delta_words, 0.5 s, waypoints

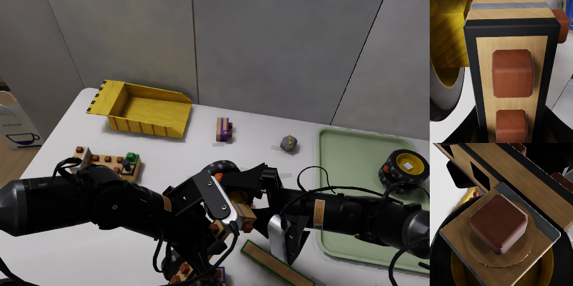R 33 493 269, -92 25 30, -22 -97 14, 90. L 0 513 207, 59 80 8, 40 -21 -89, 31. Camera 693, 0 78 62, 100 0 0

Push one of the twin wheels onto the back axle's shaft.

R down 1 away 2 tipaway 0 open 10 L right 1 near 1 tipaway 0 close 31
